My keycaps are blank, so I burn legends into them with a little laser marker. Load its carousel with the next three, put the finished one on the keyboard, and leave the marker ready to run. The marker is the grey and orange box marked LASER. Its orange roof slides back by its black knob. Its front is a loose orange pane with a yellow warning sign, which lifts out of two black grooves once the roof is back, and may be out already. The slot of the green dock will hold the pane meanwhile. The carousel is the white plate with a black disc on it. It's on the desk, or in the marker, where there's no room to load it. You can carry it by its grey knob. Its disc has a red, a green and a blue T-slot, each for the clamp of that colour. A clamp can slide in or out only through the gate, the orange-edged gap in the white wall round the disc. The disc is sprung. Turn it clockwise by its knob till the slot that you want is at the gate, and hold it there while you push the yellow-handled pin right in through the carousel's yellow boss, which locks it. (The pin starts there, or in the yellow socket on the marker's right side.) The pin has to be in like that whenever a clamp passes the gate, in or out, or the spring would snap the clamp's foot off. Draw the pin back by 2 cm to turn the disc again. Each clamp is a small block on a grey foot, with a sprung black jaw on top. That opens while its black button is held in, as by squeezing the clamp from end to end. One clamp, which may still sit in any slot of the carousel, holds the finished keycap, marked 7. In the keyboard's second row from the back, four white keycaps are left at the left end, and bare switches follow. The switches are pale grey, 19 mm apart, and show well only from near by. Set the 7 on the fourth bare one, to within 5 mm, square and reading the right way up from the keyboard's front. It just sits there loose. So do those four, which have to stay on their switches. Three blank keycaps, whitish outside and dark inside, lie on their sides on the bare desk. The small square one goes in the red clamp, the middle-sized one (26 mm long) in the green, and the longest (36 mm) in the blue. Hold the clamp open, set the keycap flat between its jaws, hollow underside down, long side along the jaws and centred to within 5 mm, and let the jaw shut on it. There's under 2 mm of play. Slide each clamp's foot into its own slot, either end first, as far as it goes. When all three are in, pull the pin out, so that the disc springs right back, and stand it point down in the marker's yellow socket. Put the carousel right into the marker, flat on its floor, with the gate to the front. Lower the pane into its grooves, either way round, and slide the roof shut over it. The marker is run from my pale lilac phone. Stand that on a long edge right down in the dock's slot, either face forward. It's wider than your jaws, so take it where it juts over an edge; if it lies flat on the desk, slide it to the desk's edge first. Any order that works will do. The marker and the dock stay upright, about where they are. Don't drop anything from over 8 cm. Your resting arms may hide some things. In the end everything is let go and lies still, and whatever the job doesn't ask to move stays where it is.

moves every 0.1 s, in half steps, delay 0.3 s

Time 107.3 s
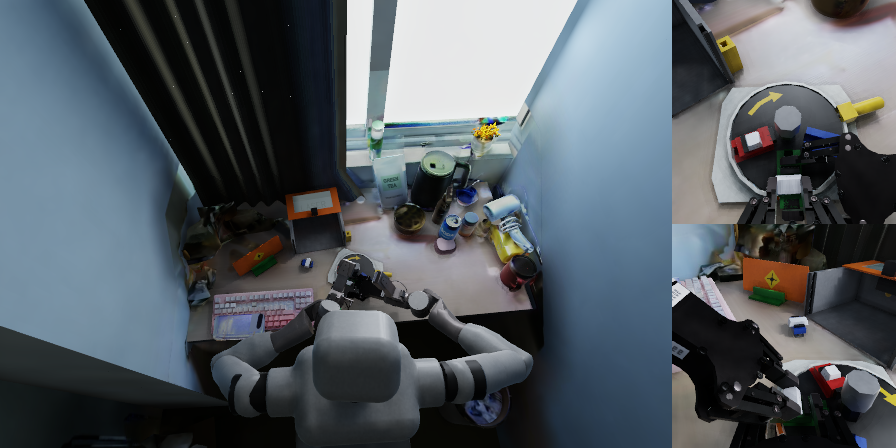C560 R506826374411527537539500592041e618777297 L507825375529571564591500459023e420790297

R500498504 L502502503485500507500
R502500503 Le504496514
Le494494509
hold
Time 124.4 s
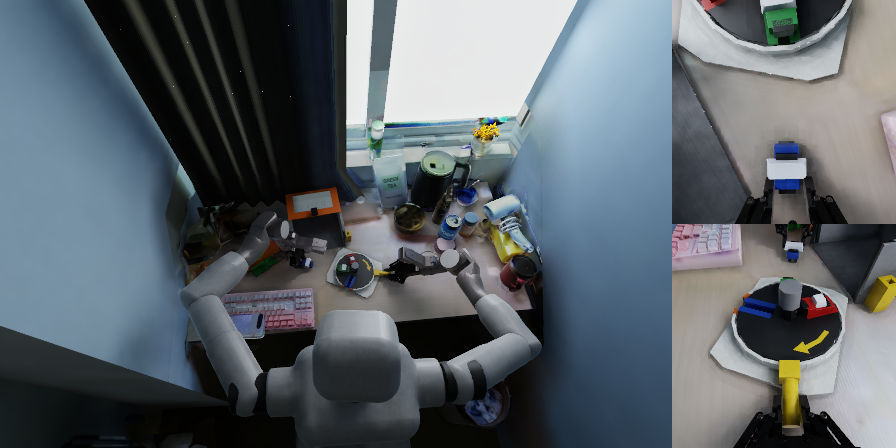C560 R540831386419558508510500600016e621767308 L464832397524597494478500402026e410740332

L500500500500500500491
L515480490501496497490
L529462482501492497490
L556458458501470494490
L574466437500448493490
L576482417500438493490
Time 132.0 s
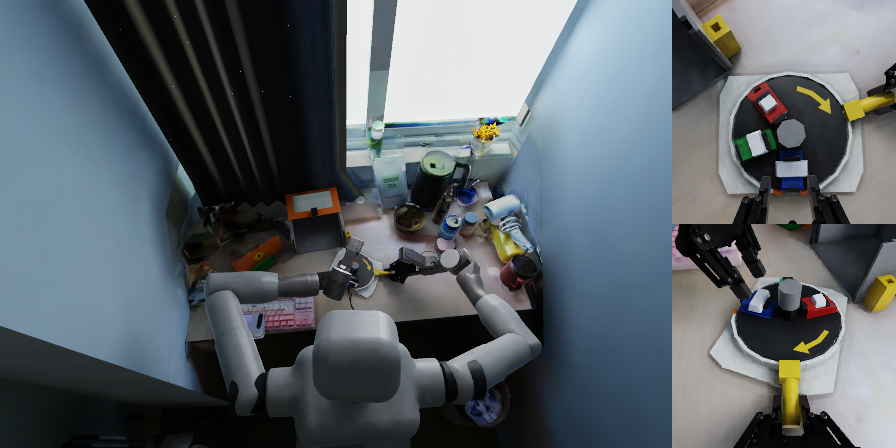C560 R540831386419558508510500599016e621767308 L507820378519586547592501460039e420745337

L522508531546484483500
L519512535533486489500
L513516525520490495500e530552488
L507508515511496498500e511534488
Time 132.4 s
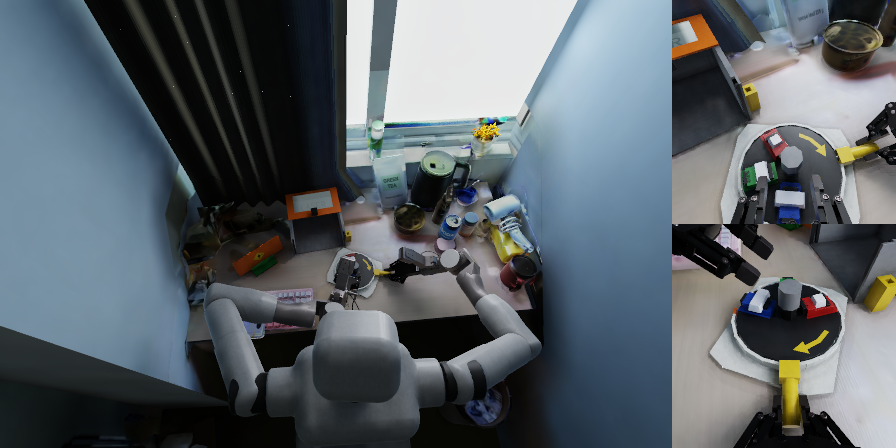C560 R540831386419558508510500599016e621767308 L510813382526552581595500469043e419754333

L499510503
hold
hold
hold
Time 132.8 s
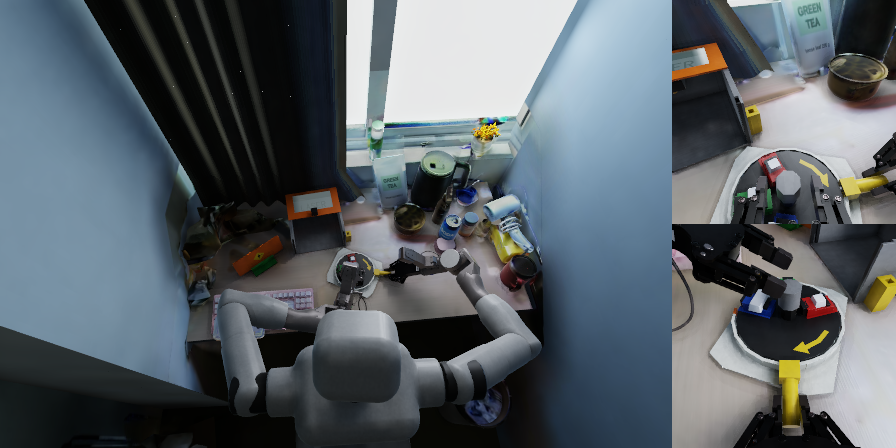C560 R540831386419558508510500599016e621767308 L513815387524540589597500474043e425763332

L501514509
L504528521498498501500
L504534518
L503532512e506530482
L502520503500500500472e499526484
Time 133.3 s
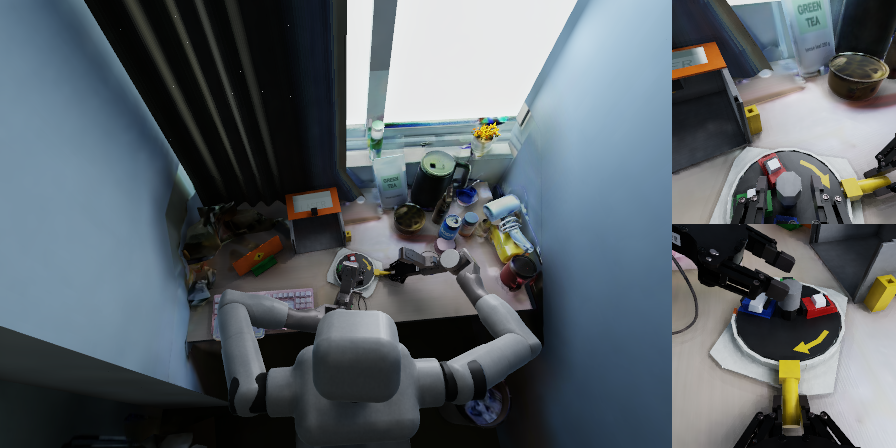C560 R540831386419558508510500599016e621767308 L513816388523540589597500474043e425763331

L496512498499498498472
L497500499500498500481
L500500500500500500490
L500500500500500500490
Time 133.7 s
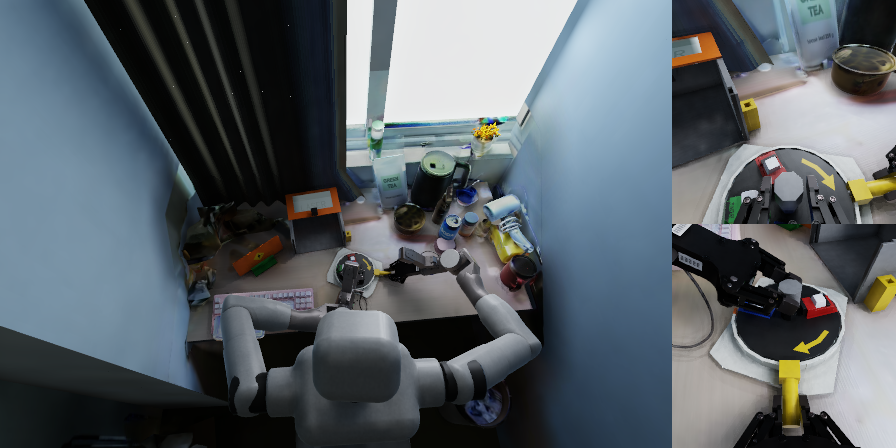C560 R540831386419558508510500599016e621767308 L514821390523540589597500475030e426767330

L500500500500500500490
hold
L500500500500502500490
R509500499
R518500498
R525500499 Le493512488
R528500499 Le492514486
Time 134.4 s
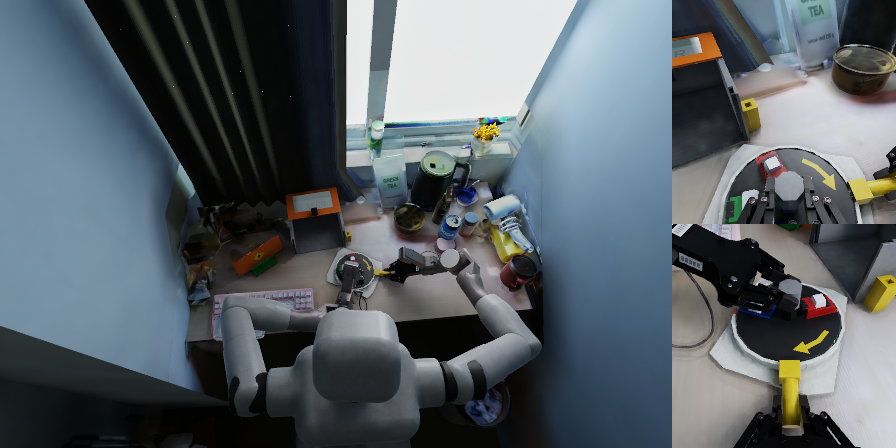C560 R540831386419558508510500599016e621767308 L513821390523540589597500475026e426768329

R532500499
R538500500
R540502501
R539502502
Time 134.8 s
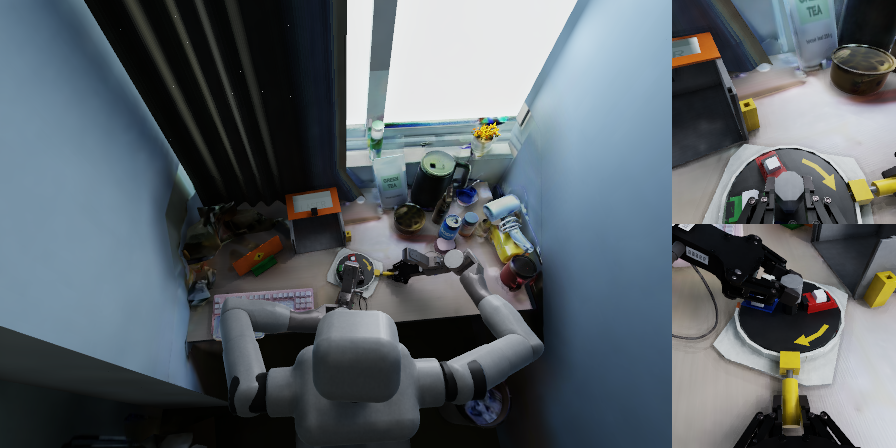C560 R544831385419558508509500600016e622766307 L514821390524540589597500474026e425769328

R533476500 L500500500500502500518e492516484
R528450499 L502500499499502498519e492518484
R511432514524490490490 L501502497499500498515
R499430529548476482490 L503500498
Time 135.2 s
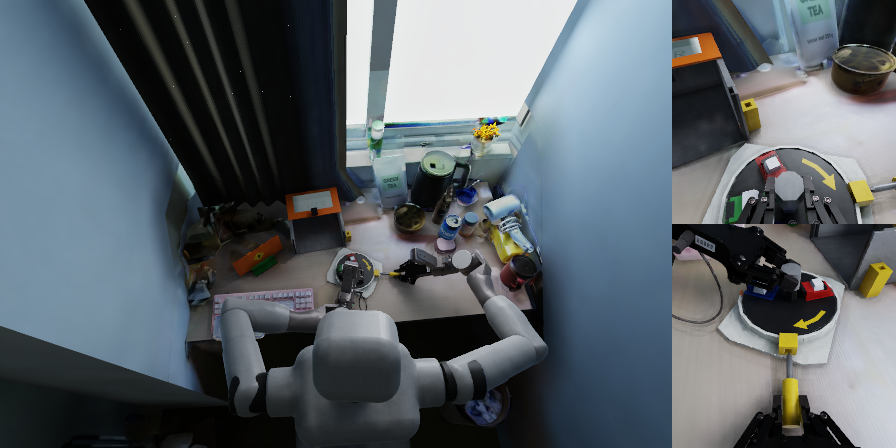C560 R550830385418557508509500600016e624764306 L513821391524540589597500474027e425769328

R477436543571462474490
R467448553587456469490
R455452552590450470490 Le497518483
R452458549588448471490 Le496520482
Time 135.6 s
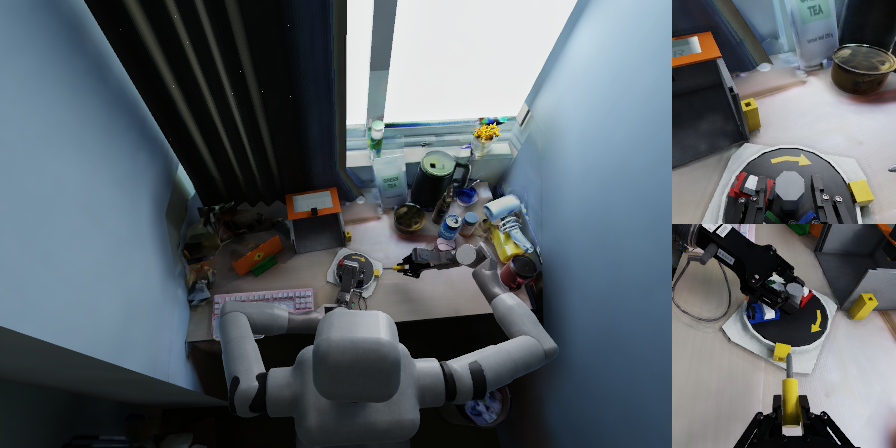C560 R551819388423563512496477597016e627759305 L513821391524540589597500474043e424771326

R450462548583442474490
R449468546578438475490e463532535
R450474548569436478490e451536547
R449476543561436481490
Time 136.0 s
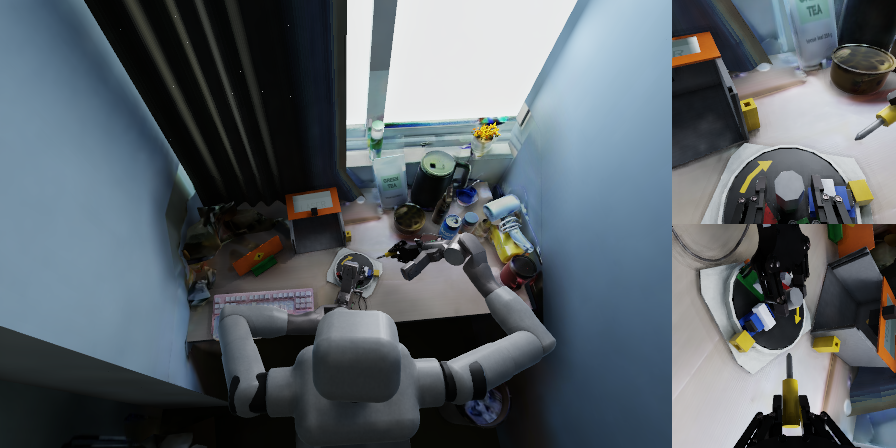C560 R543810398430566527455430556016e625759309 L513821390524540588597500474043e424773324

R457482541550442483490 Le497516483
R460482534541446486490 Le498518482
R464488532534448486490
R462490531534448483490e473432571
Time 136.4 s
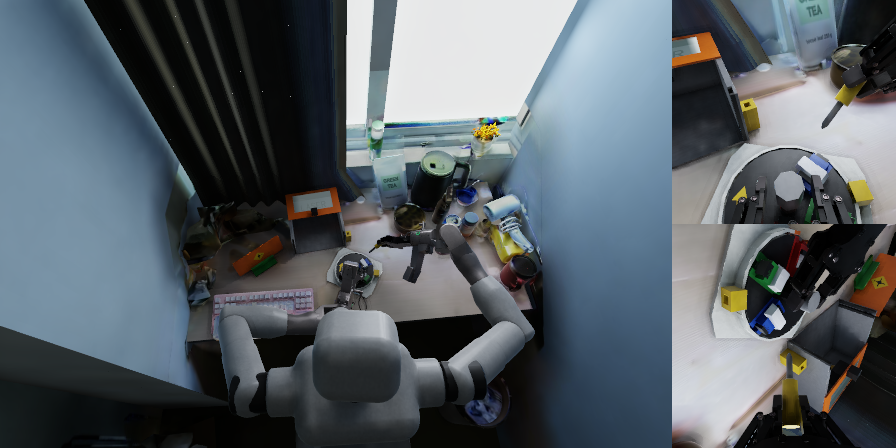C560 R534807406429565526431428491016e616764318 L514821391524540589596500474043e424773324

R457492534541436479490e465406583
R460490542550426474490
R454490547557416471490e413406587 Le498518482
R448486549559412470490 Le498518482
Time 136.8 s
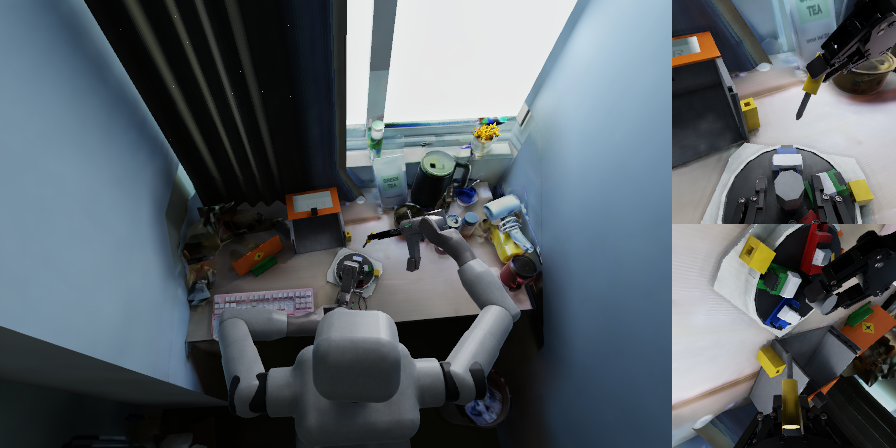C560 R526805411427566516436442449016e607758331 L513821390524540588597500474043e423775322

R451488547555420471490
R452490544550428474490
R459502528528458485490
R463512516510486494490e436482511
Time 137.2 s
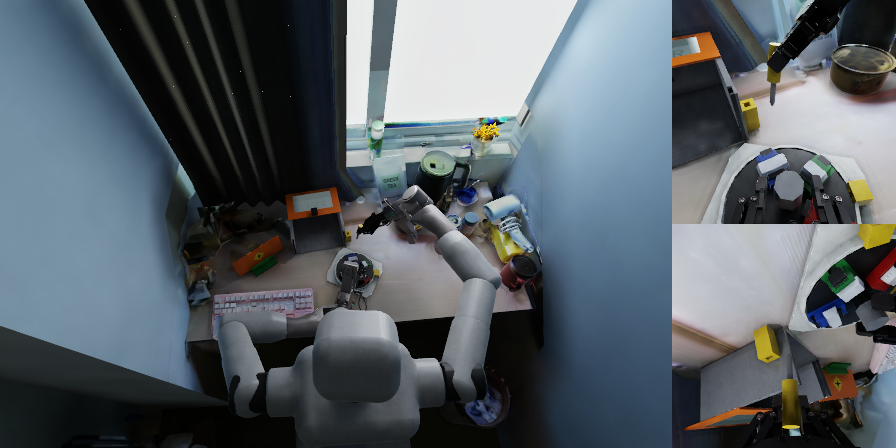C560 R516804419435576502475481405016e591743346 L513821390524540589597500474043e423777320

R484512505e473488505 Le500514486
R503506505 Le500514486
R508500505
R507502503
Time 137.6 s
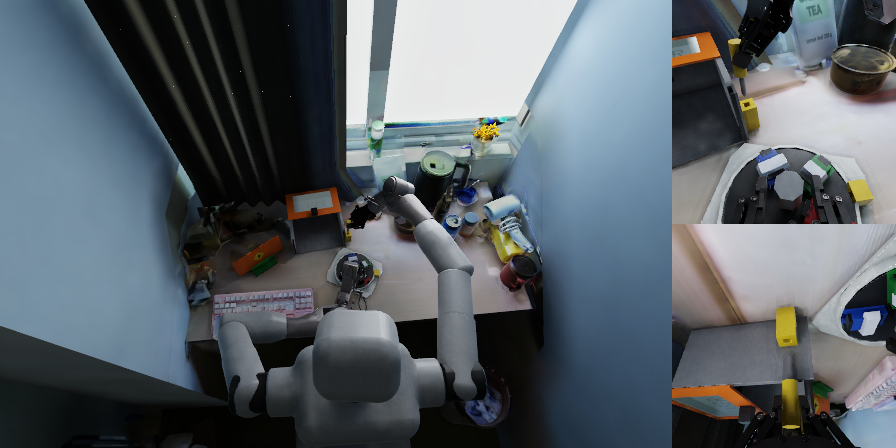C560 R507805423441581500500499400016e574737351 L514821391524540589596500474043e423777320

R504500502
R504500502
hold
hold
hold
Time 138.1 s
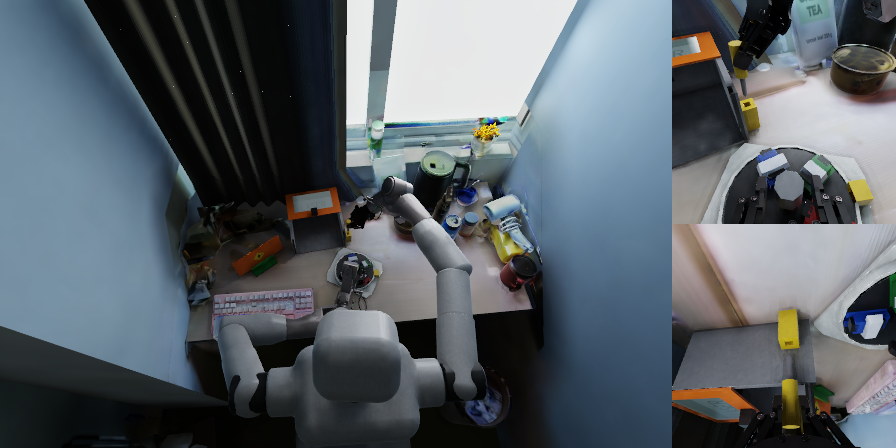C560 R507805424442581500500500400016e573737351 L513821390524540589597500474043e423778319

R500504500
R499506498
R498510497
R497510499
R499512498e492488503
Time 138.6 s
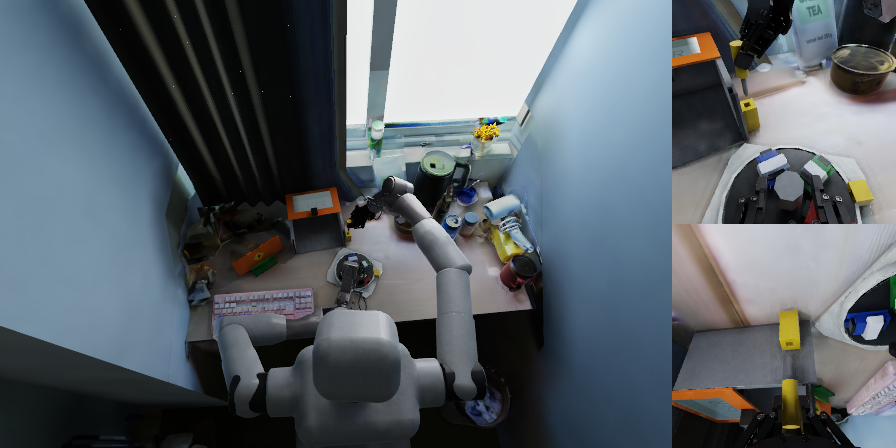C560 R507805424442581500500500400016e573737351 L513821391524540589597500474043e423778318

R499510498e492486503
R507512500
R501508502
R498508501
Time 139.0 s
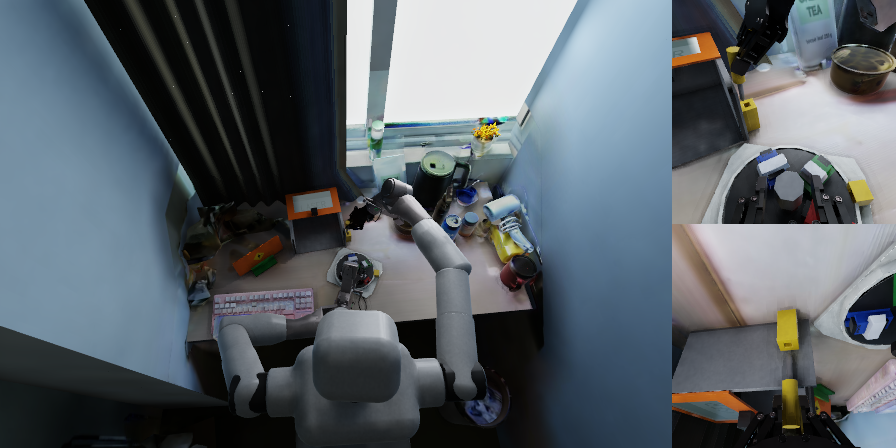C560 R506807424441581500500500400016e572736351 L513821391524540589597500474043e423778318

R498510501
R500510500
R499510498
R500512500
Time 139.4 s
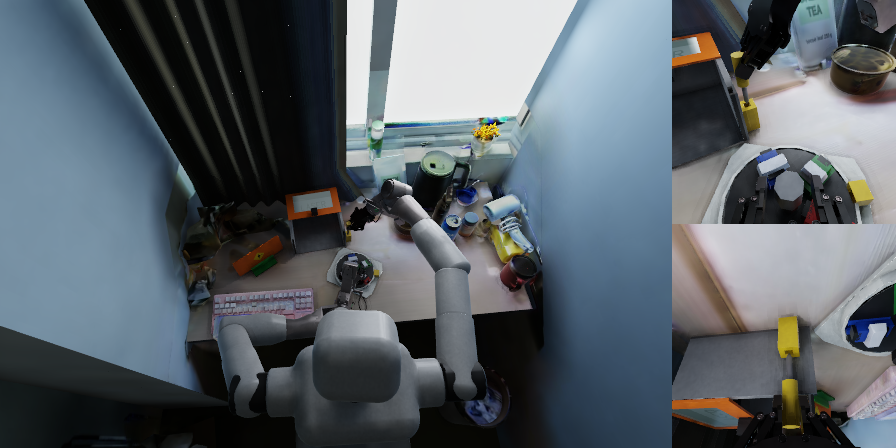C560 R507809424442582500500500400016e572736351 L513821391524540589597500474043e423778318

R500512500
R499512498
R500510500
R500510500
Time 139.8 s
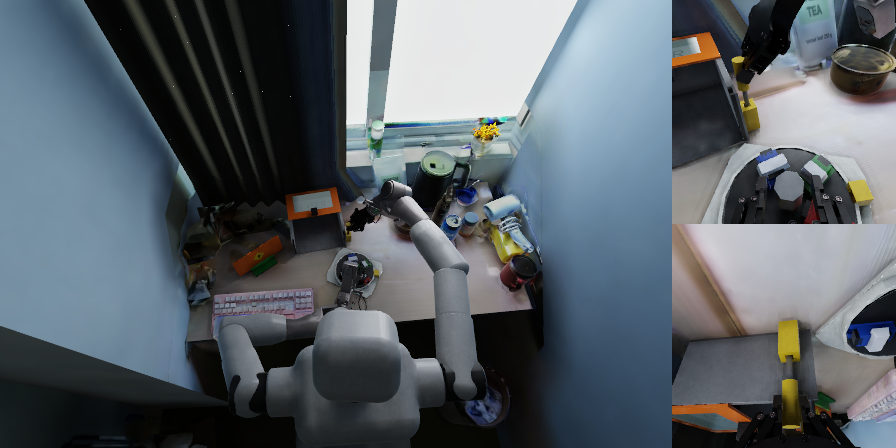C560 R507810424442581500500500400016e571737351 L513821391524540589597500474043e423778318

R500510500
R500510500
R500512500
R500512500
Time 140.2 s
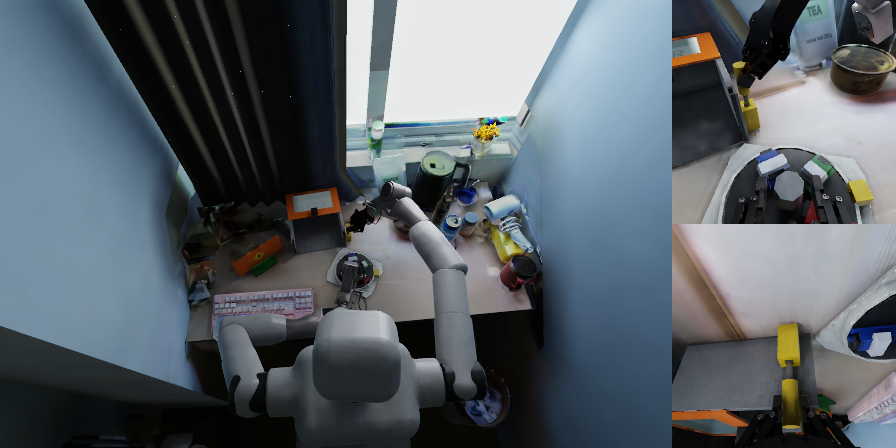C560 R507812424442581500500500400016e570738351 L513821391524540589597500474043e423778318

R500512500e491498501
R500508500
R502508499
R500506500
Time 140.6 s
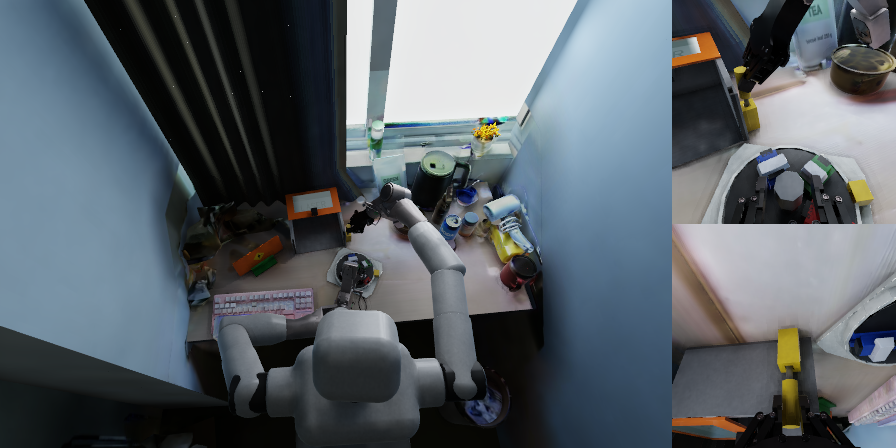C560 R507814424442581500500500400016e569739351 L513821391524540589597500474043e423778318

R500508500
R500510500
R500512500
R500512500
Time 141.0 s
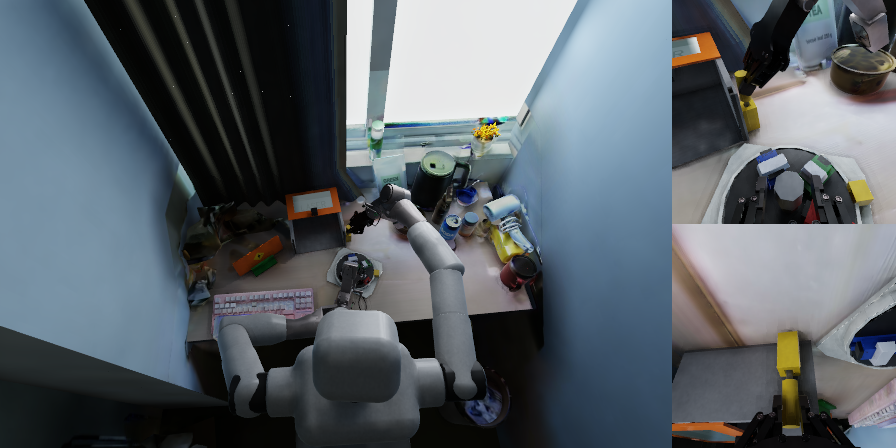C560 R507815424442581500500500400016e568739351 L513821391524540589597500474043e423778318

R502508499
hold
hold
hold
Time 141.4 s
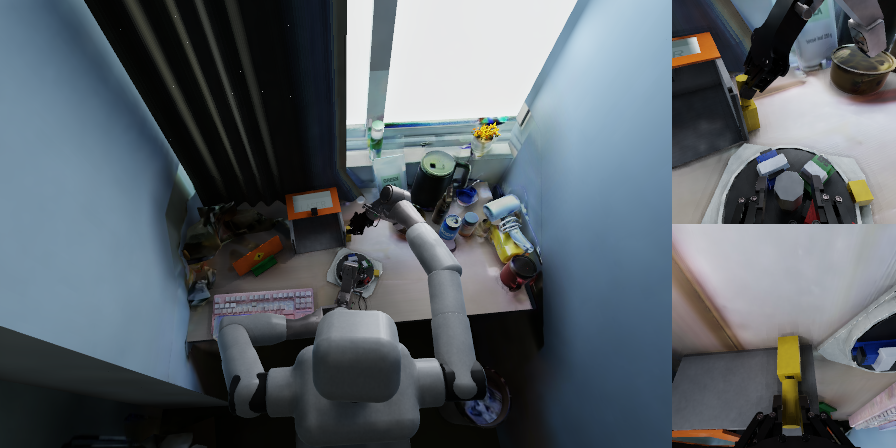C560 R507817424442581500500500400016e567740351 L513821391524540589597500474043e423778318

hold
R500500500500500500514 L500498500500510500500
R500500500500500500510 L502498499500522500500
R517492501500500500508 L496498500501524502500
R536482501 L494498501501522502500
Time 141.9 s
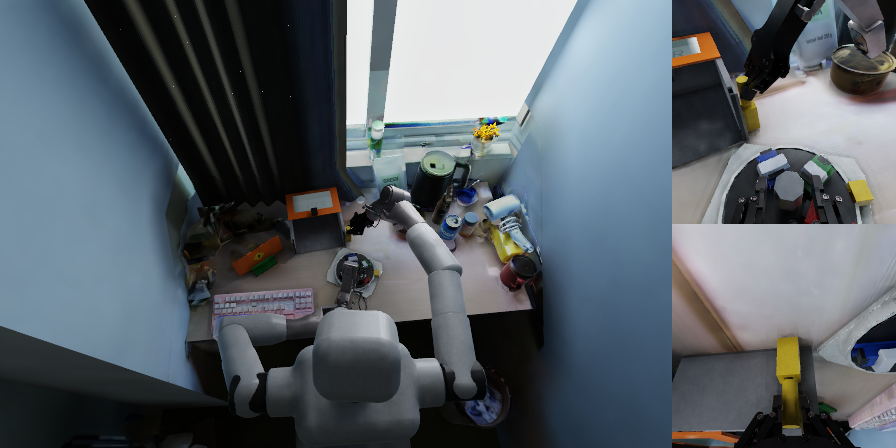C560 R507817424442581500500500400016e568740351 L514821390526540588596499472043e422778318

R554466497500500500511 L497498502500512500468
R559456489500500500511 L495498503500502500468
R559454482488520507508 L500492496498500501478
R556456477477538512500 L499482494498498501486
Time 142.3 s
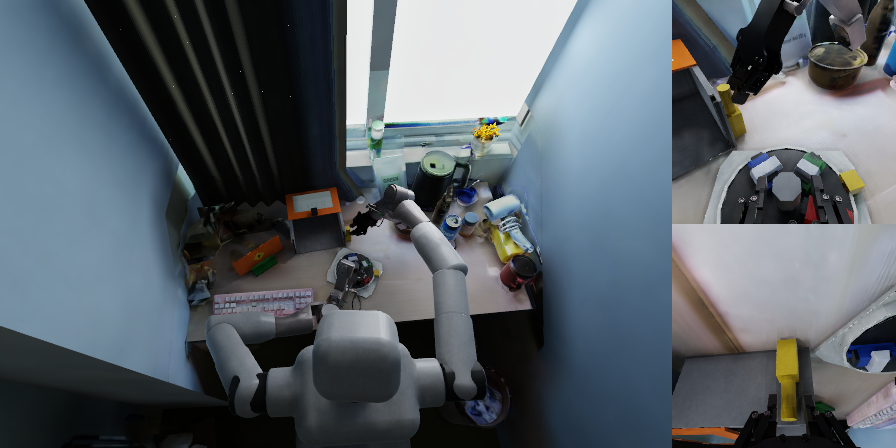C560 R511815423442581500500500400026e573738351 L514821390539539583591499458039e415774318

R547472473461560520500 L486474497500488500486e501510490
R536484475450576526500 L474468504503478498487e506520487
R534498472444580528500 L462464507502466496490
R533500470444580528500 L455464507502460496490
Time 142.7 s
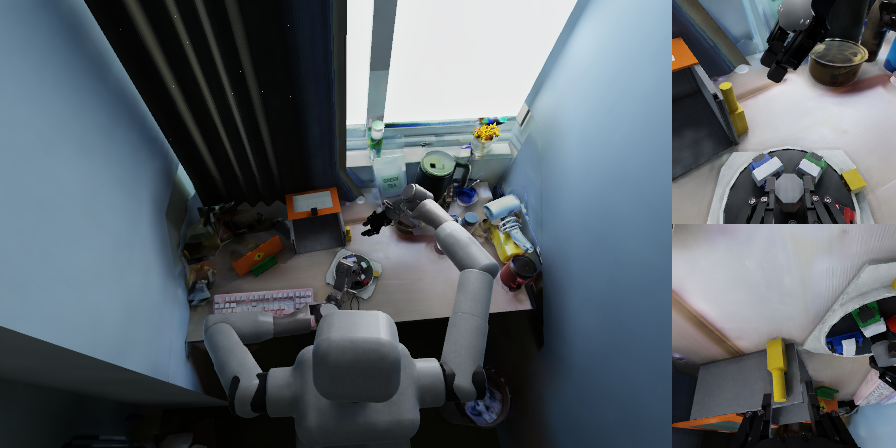C560 R522807419437578502481487403035e591733347 L512820389537542583591500459026e414773318

R529498470447576528500 L450466507502460496490
R528500469449572527500 L450472507501464497490e526542470
R527502471449568525500 L453480508501468497490e525548456
R525502472449564525500 L450486507502470496490
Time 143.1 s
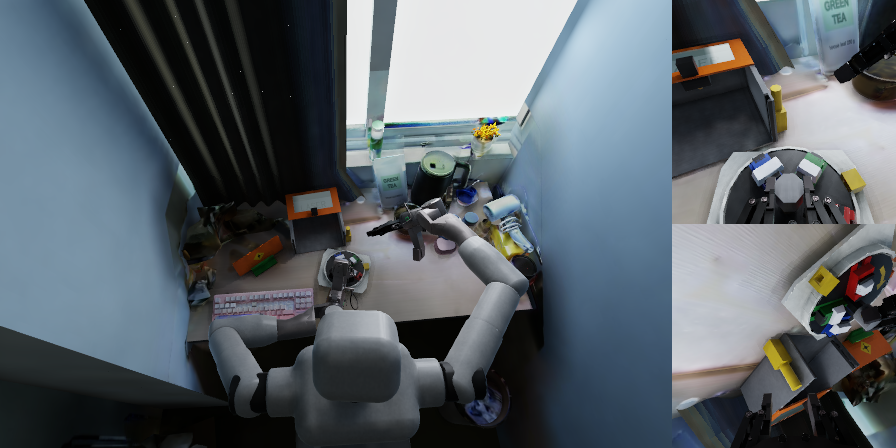C560 R528805415427567515439447441035e608737338 L502815390515541590599501483026e417778315

R524502478446564527500 L449492508501476497490
R522504479441566530500 L444498509498476497490
R521506480436564533500e527520457 L450496510501478497490e526538444
R516508481433562537500e522522460 L458496508501480497490e527532453
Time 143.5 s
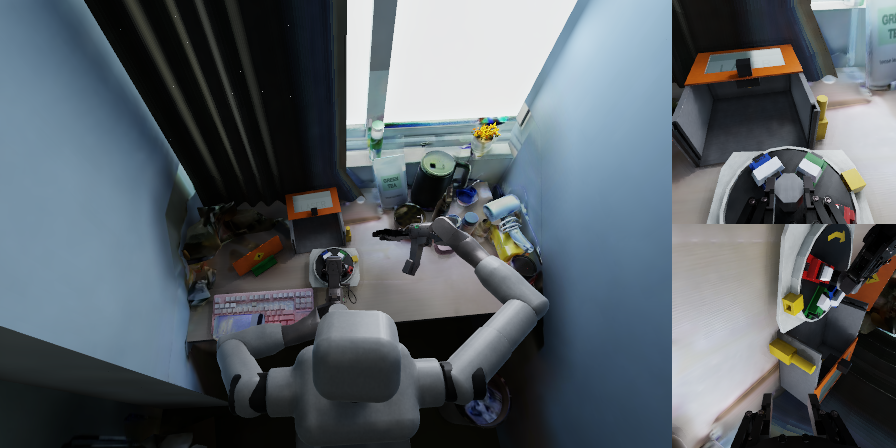C560 R533805411426561528436423500035e620743326 L493812392496540592600501504026e422787307

R512508485432560542500 L476500503499490498490
R510512486430556546500 L492496503
R509510492428554547500 L500492504e519516474
R507512493428552547500 L500492504e525520465
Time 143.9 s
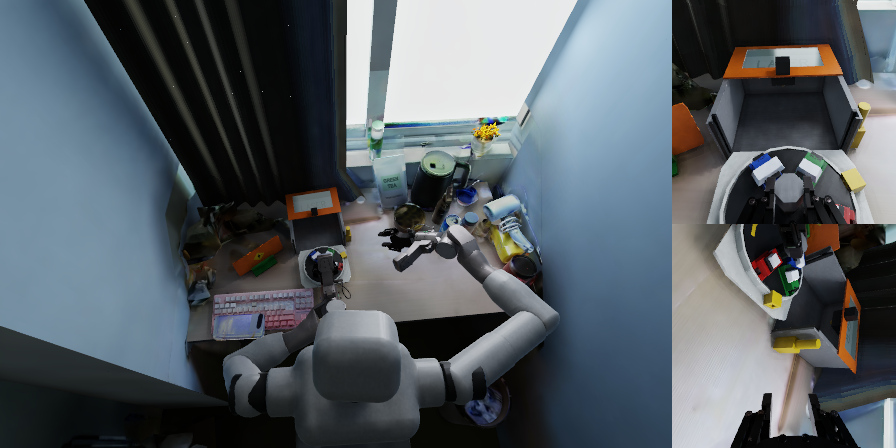C560 R537805407425556535478429566035e625746318 L483812393484541590598500518026e427794296

R506510494434548546500
R506512494439544543500e506526475 L498496501
R504510495457534529500e503522479 L499492503e524514471
R501506494471522521500 L501496502e531520459
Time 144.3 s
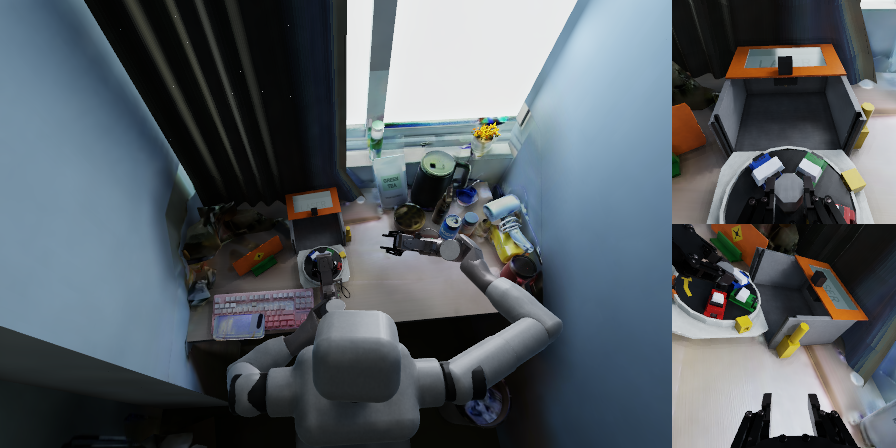C560 R538806407421548538523466591035e627748314 L483812393484541590598500517026e429796292

R500504496486510511500 L500504496
hold
hold
hold
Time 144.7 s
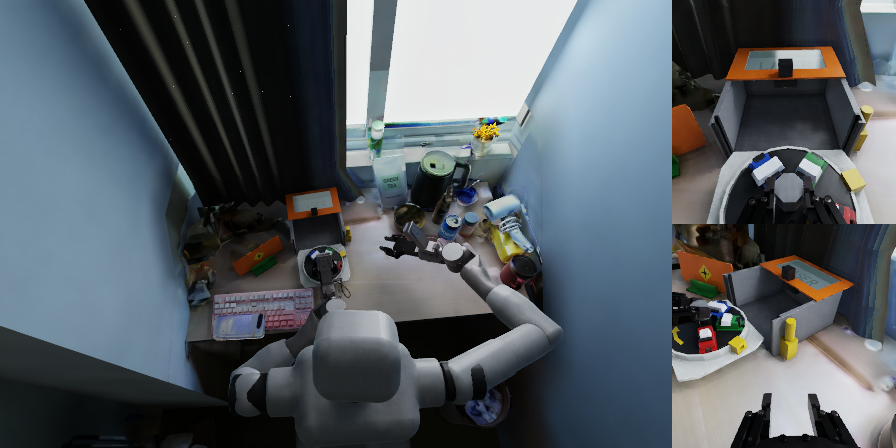C560 R538807406420543542546500589035e628751311 L483812393484541590598500518026e432798289

R501498502
hold
hold
hold
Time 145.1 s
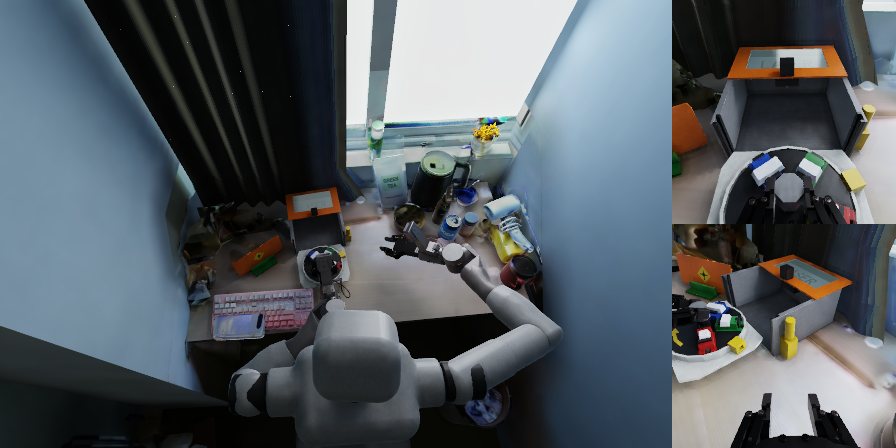C560 R538807406420543542547500588035e628751311 L483812393484541590598500518026e432798288

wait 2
L499500506
L499500513
L497500514e525510484
L495502515e533512477
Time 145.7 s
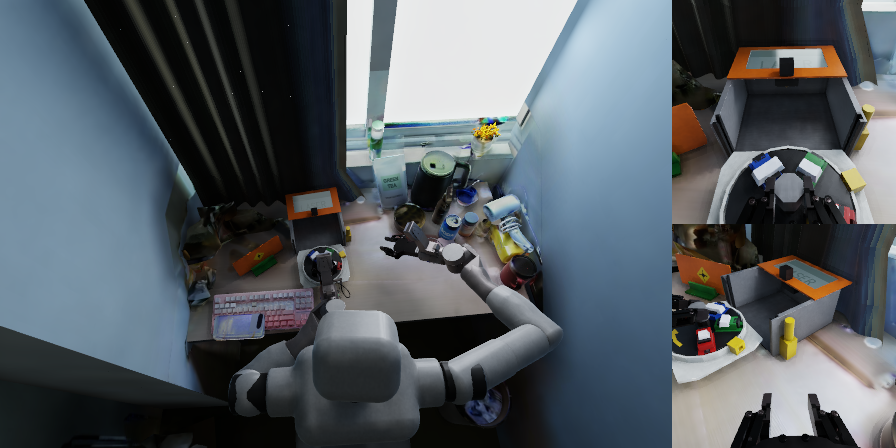C560 R538807406420543542547500588035e628751311 L483812393484541590598500518026e433798287

L495508510
L495508510
L497504514
L496504517e525506491
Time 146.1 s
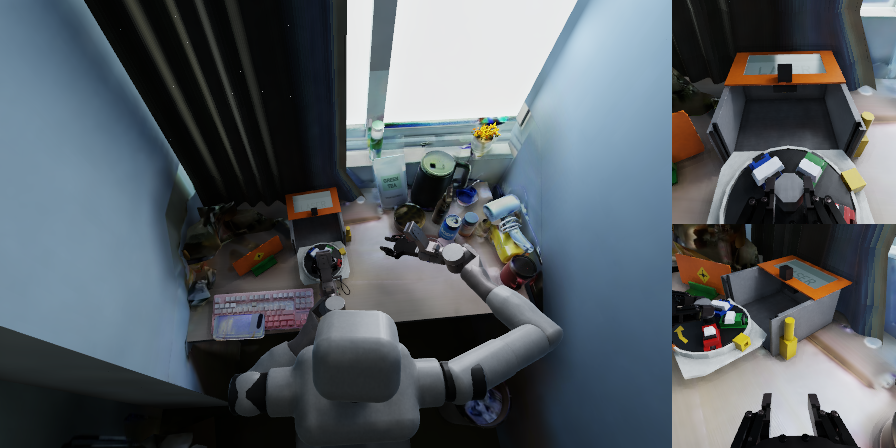C560 R538807406420543542547500588035e628751311 L483811396484540590598500517026e437799285

L497504514e528506488
L496510509
L496508512
L497504514
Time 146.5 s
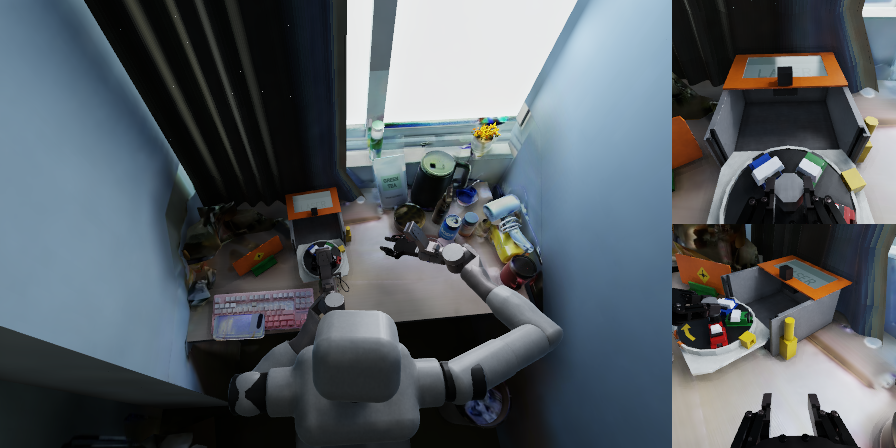C560 R538807406420543542547500588035e628751311 L482811399484540590598500517026e439800285

L497502514
L500506514e514502503
L497504514e515502502
L496506512
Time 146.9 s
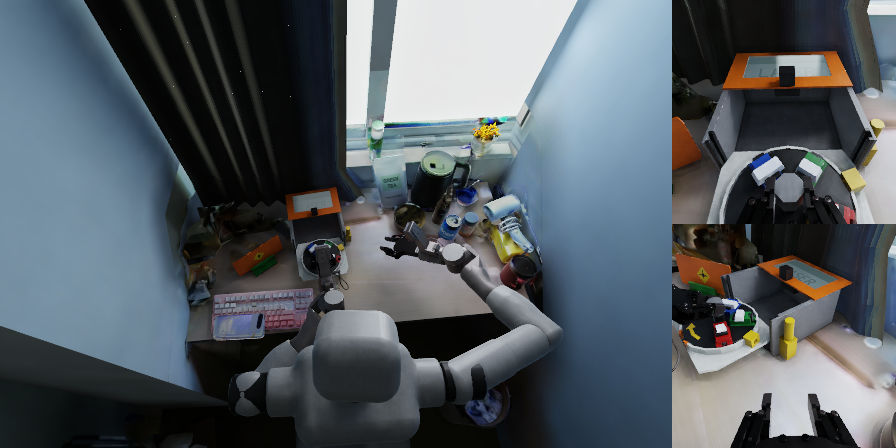C560 R538807406420543542547500588035e628751311 L482812401484540590598500518026e441800285

L496508512
L497504514
L498502515
L498502515
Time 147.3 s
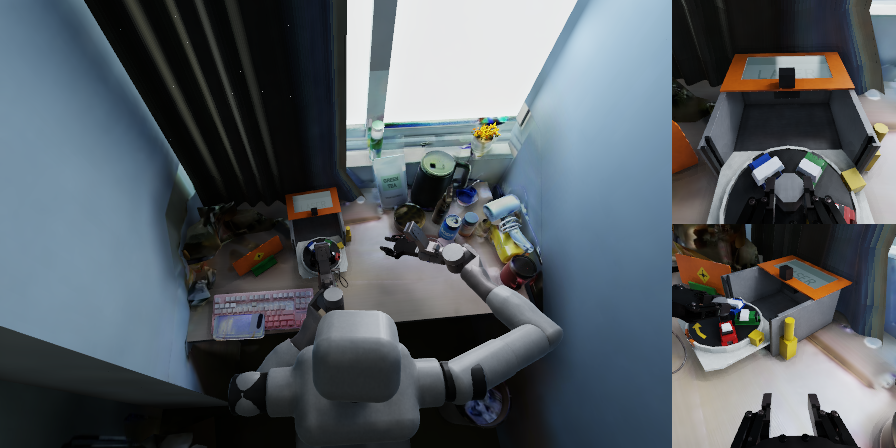C560 R538807406420543542547500588035e628751311 L481813403484541590598500518026e442800285

L497504514
L498502508
hold
hold
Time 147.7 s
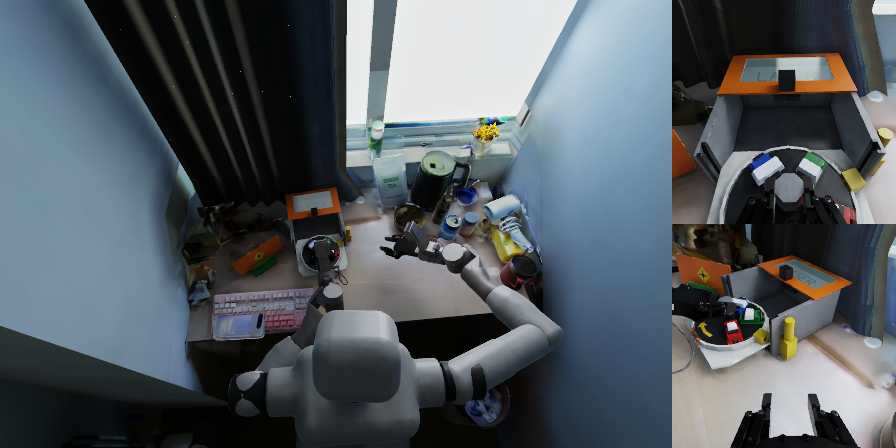C560 R538807406420543542547500588035e628751311 L481813406484541590598500518026e442800287

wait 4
L498504515
L494508532
L492508540
L490508541
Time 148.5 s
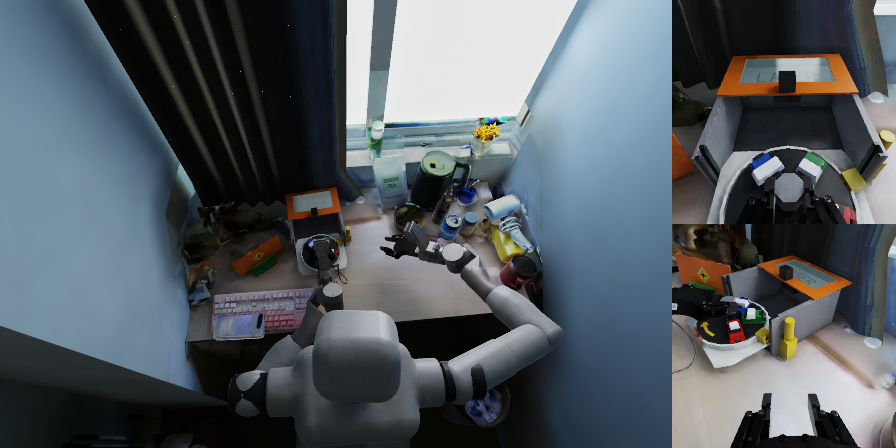C560 R538807406420543542547500588035e628751311 L481814408484541590598500518026e443800288

L491508543
L490508544
L490506549
L490504551e495482545
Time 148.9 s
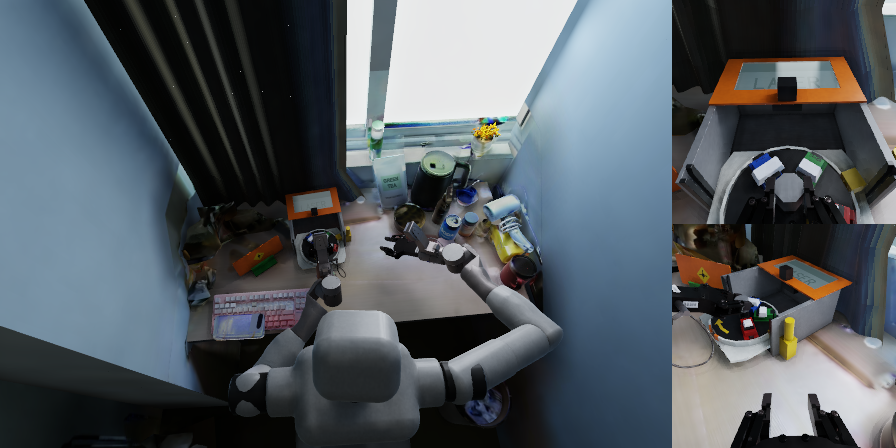C560 R538807406420543542547500588035e628751311 L479816415484541590598500518026e443799293

L489502554e495480548
L489500554
L491502550
L490502549
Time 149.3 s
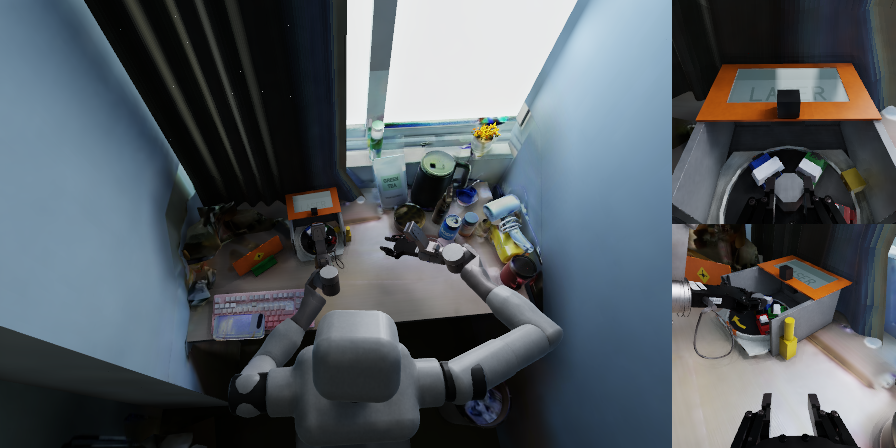C560 R538807406420543542547500588035e628751311 L477817425484541590598499518026e444796301

L492500536
L494500525
L496502517e491488520
L497502514e489486521
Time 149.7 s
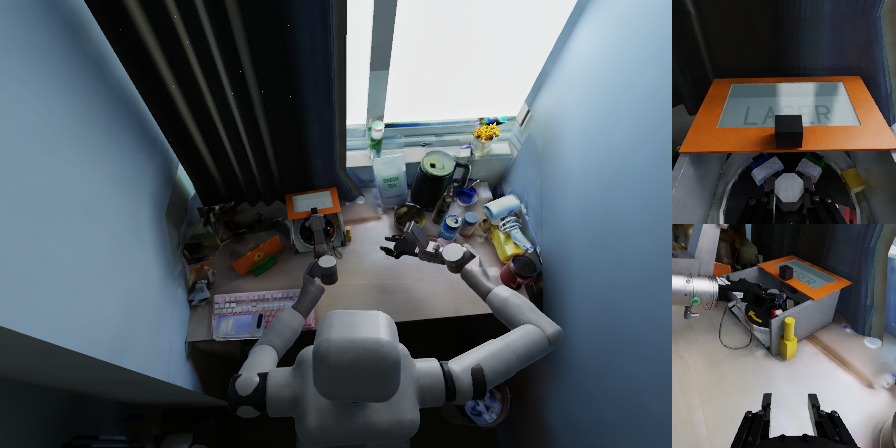C560 R538807406420543542547500588035e628751311 L476818434484541590598500518026e444793307

L497504511
L499510506
L499508503
L500506500
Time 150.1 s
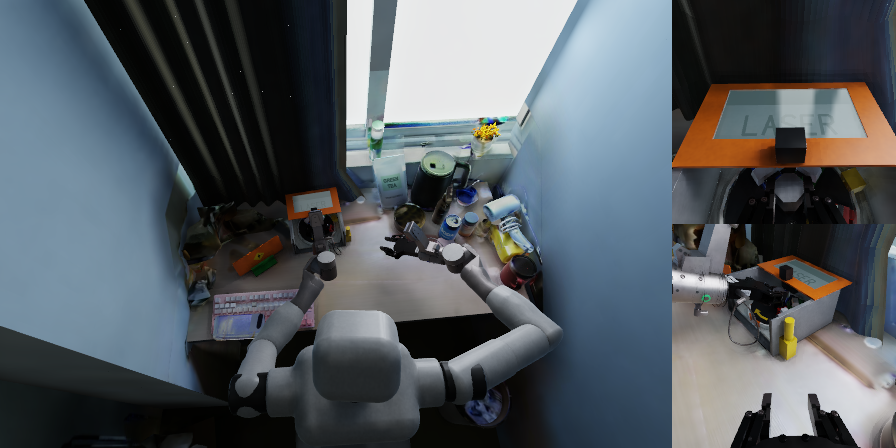C560 R538807406420543542547500588035e628751311 L475819437484541590598499518026e444791310

L500506500
L500506500
L500506500
L499506498
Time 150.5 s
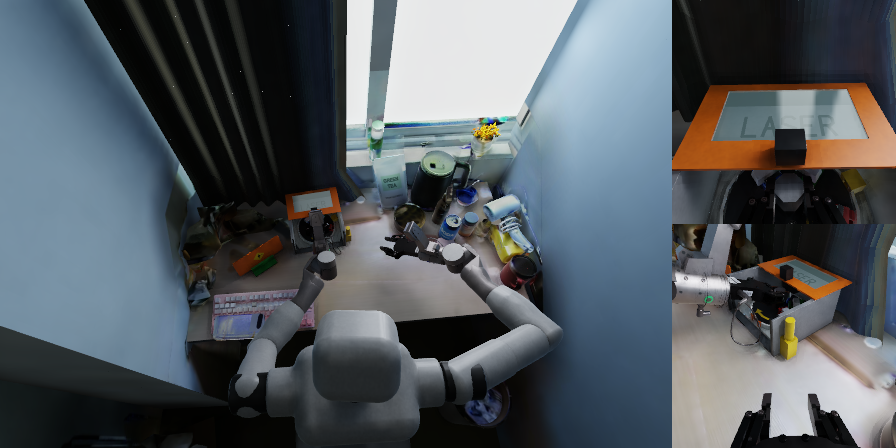C560 R538807406420543542547500588035e628751311 L475819437484540590598500518026e444791311

L499506498
L499506498
L499504498498500501519
L498502497498500501519
L498502497498500501515
L498504497
L502486477
L506466461
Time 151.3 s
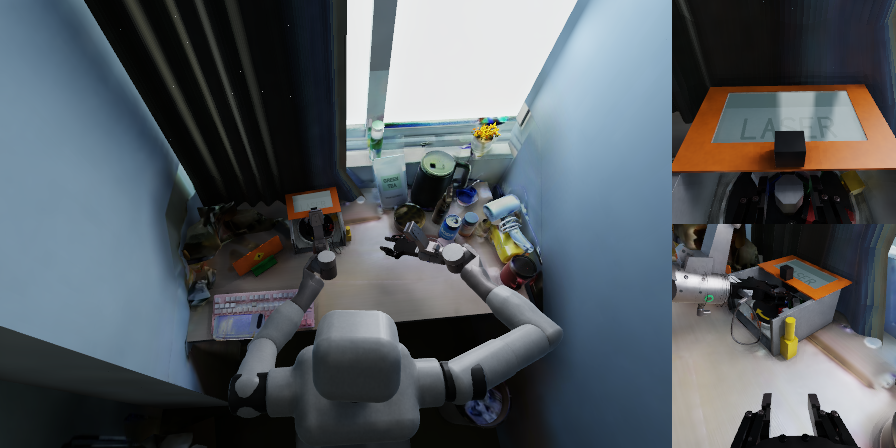C560 R538807406420543542547500588035e628751311 L475818438484540590598500518042e444791311

L511438441498504497500
L509422428496508498500e465512467
L479436440485532491476e412498465
L453460459473556486476
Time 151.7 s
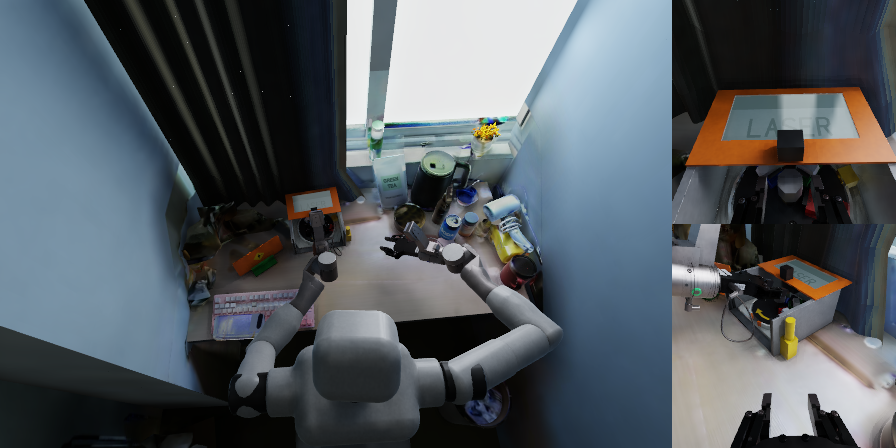C560 R538807406420543542547500588035e628751311 L476811431484541590598500517043e439791308

L408470473468562487484
L405474477468564487500
L398480481471556495500
L400492483471548502500
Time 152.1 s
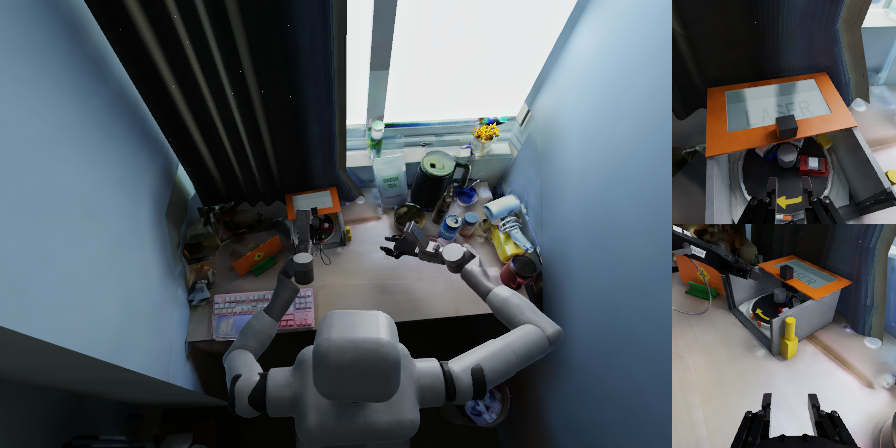C560 R538807406420543542547500588035e628751311 L473804421514555583599492488022e423788303

L405504477472544508500
L402510472473542514500e440378525
L389518461475540528500e457386522
L376522457477538538500
